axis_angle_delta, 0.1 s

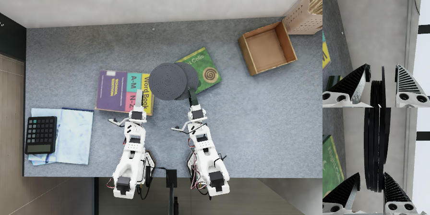R 227 -71 134, 98 19 -3, 4 -4 100, 17. L 229 89 144, 99 -11 -1, 0 -6 100, 27. Camera 158 -12 725, 4 6 -100, -2 -100 -6

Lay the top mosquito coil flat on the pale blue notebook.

right position: 0.0 -0.1 0.2; rotation: 0.17 -0.88 -0.43 0.2; gripper: 0.0
left position: 0.0 -1.0 0.1; rotation: 0.00 0.03 -1.00 1.9; gripper: 2.8
